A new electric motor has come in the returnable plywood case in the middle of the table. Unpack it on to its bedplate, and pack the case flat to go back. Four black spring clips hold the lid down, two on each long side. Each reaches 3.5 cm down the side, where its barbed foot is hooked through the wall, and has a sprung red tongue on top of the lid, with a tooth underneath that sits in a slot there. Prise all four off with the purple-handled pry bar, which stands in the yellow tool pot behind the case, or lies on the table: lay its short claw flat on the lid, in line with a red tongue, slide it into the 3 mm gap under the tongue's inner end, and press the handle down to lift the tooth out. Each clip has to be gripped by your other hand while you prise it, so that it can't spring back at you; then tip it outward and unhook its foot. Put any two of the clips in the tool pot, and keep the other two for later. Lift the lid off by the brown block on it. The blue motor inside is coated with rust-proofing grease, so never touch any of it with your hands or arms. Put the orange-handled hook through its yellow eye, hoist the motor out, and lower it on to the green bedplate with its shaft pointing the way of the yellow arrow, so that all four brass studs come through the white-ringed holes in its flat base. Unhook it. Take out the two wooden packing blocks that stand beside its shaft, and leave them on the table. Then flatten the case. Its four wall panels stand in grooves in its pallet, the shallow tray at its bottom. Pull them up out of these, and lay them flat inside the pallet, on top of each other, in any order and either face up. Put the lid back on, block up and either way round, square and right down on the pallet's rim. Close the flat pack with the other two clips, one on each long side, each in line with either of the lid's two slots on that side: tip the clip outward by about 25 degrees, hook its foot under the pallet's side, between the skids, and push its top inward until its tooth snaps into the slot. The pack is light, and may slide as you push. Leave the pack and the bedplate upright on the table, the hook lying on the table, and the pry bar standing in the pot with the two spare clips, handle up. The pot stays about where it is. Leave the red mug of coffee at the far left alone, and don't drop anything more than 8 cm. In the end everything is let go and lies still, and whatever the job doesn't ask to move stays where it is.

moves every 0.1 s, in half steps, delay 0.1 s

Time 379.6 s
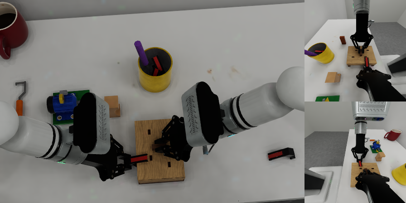C567 R500683308437577495493500600010e585602274 L485689301552585504509499400016e420600254

L508490505502504522490
L508490505500502522490
L508490505500504522490
L510492505500504524490
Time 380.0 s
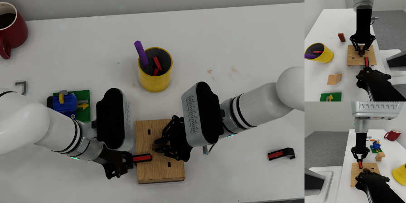C567 R500683308437577495493500600010e585602274 L485688302537593503509499400016e422597260

L510492503500502524490
L510494501501504518490e534498523
L508496501501504514490
L506500498500500502490
